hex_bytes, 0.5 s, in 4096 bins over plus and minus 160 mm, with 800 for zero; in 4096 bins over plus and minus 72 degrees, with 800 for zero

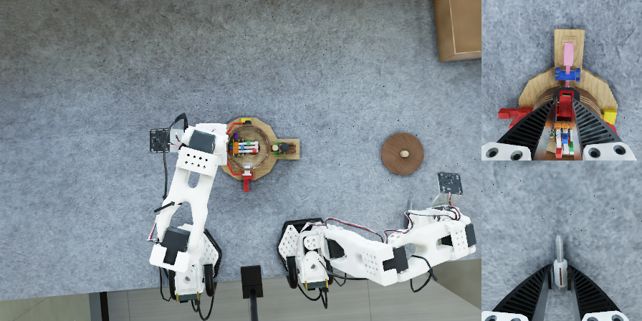R 341 682 -109, 0 100 0, 100 0 -6, 9. L -51 624 40, 2 100 1, 1 -1 100, 9. Camera 696, -1 100 1, 100 1 0

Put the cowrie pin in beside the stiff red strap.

ADA42C5D68177EA7EFFFF800800800800800800FFF
